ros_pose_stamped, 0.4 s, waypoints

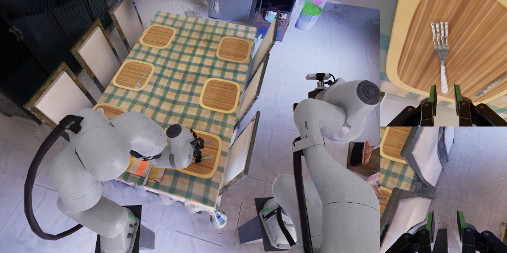R 347 -440 389, 48 0 -88, -1 -100 0, 39. L 304 -23 52, 6 -34 -94, 98 20 0, 30. Camera -157 43 1134, 51 -2 -86, -5 -100 -1
right_pose: {position: {x: 0.3469, y: -0.4404, z: 0.3887}, orientation: {x: 0.969, y: -0.002, z: 0.249, w: 0.001}}
right_gripper: {position: 0.0390}
left_pose: {position: {x: 0.3045, y: -0.0232, z: 0.0521}, orientation: {x: 0.623, y: 0.763, z: -0.111, w: 0.133}}
left_gripper: {position: 0.0304}

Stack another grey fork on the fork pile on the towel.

right_pose: {position: {x: 0.3469, y: -0.4405, z: 0.3886}, orientation: {x: 0.968, y: -0.002, z: 0.249, w: 0.002}}
right_gripper: {position: 0.0396}
left_pose: {position: {x: 0.3035, y: -0.0348, z: 0.0213}, orientation: {x: 0.624, y: 0.762, z: -0.111, w: 0.133}}
left_gripper: {position: 0.0297}
